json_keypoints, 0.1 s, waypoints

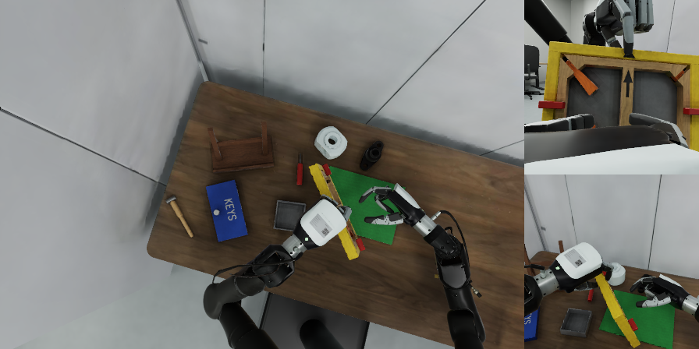R 442 94 143, -54 84 8, 84 54 7, 40, tips -56 121 172, -52 181 168, -38 120 98, -57 127 97, -78 130 93. L 405 189 220, 27 -30 -92, 57 -72 40, 25, tips 61 129 171, 57 175 164, 42 123 105, 60 125 99, 80 126 100. Camera 303 350 1218, 14 4 -99, 27 -96 0
{"right": {"points": [506.9, -6.3, 132.5, 416.4, 77.7, 140.5, 466.9, 110.1, 144.7], "thumb": [-55.5, 120.6, 171.6], "index": [-51.7, 180.6, 167.9], "middle": [-38.5, 120.1, 98.3], "ring": [-56.6, 127.2, 96.9], "little": [-78.3, 130.2, 93.5]}, "left": {"points": [372.6, 225.4, 330.2, 417.5, 173.1, 229.5, 392.0, 205.5, 211.3], "thumb": [61.0, 129.1, 171.0], "index": [57.0, 175.3, 163.6], "middle": [42.3, 122.6, 105.3], "ring": [60.5, 124.8, 99.1], "little": [80.0, 126.3, 100.1]}}

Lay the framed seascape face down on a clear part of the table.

{"right": {"points": [516.8, 8.6, 137.9, 424.7, 90.4, 143.2, 471.2, 122.9, 145.9]}, "left": {"points": [370.7, 225.1, 335.4, 410.4, 180.3, 230.9, 399.3, 194.7, 222.4], "thumb": [61.1, 128.8, 171.0], "index": [57.1, 175.7, 163.7]}}
